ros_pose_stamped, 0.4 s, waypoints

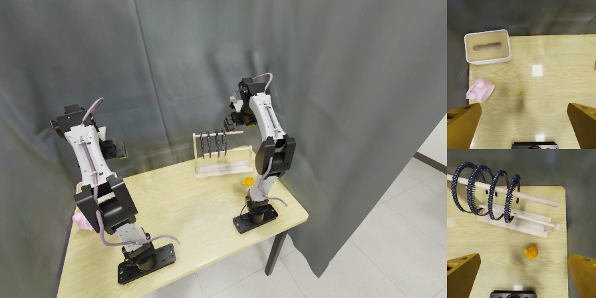R 273 -273 326, 49 0 -87, 0 -100 0, 94. L 281 275 318, 48 -1 -88, -2 -100 0, 94. Camera -389 90 787, 72 -31 -62, -40 -92 0
right_pose: {position: {x: 0.2727, y: -0.2727, z: 0.3256}, orientation: {x: -0.967, y: 0.000, z: -0.254, w: 0.000}}
right_gripper: {position: 0.0940}
left_pose: {position: {x: 0.2806, y: 0.2752, z: 0.3180}, orientation: {x: 0.969, y: -0.008, z: 0.245, w: 0.004}}
left_gripper: {position: 0.0940}

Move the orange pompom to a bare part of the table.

right_pose: {position: {x: 0.2614, y: -0.2784, z: 0.3008}, orientation: {x: -0.972, y: 0.062, z: -0.226, w: 0.006}}
right_gripper: {position: 0.0818}
left_pose: {position: {x: 0.2584, y: 0.3021, z: 0.3223}, orientation: {x: 0.967, y: 0.048, z: 0.248, w: -0.018}}
